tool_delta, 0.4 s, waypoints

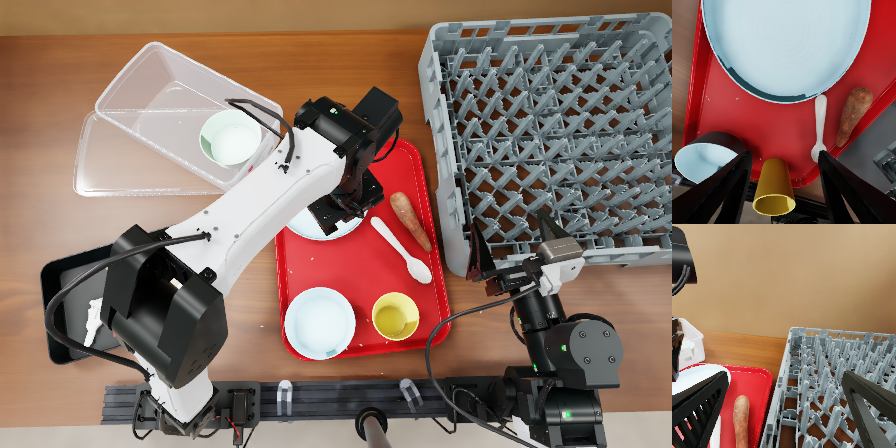R 243 567 180, -20 -1 98, 98 -2 20, 94. L 17 647 223, 8 100 -4, 84 -4 55, 55. Camera 789, 0 95 30, 100 0 0

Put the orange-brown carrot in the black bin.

R500500500500500500500 L462611528496504506501
